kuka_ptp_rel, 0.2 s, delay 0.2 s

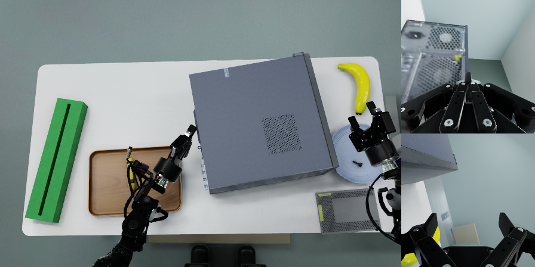R joints 37 -41 21 48 -1 26 29, 550 -370 198, 95 30 -10, 17 -24 95, 88. L joints -20 4 -53 -51 56 -13 -35, 506 108 156, 85 -51 10, -4 13 99, 0. Camera 211 45 1252, 25 3 -97, 0 -100 -3

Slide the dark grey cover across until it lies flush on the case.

R: PTP_REL {A1 1.07, A2 -2.26, A3 -1.59, A4 -0.83, A5 -3.15, A6 1.51, A7 -1.91}
R: GRIP(87.5)
L: PTP_REL {A1 1.49, A2 6.18, A3 -0.37, A4 -6.17, A5 -0.97, A6 -1.68, A7 6.19}
L: GRIP(15.0)
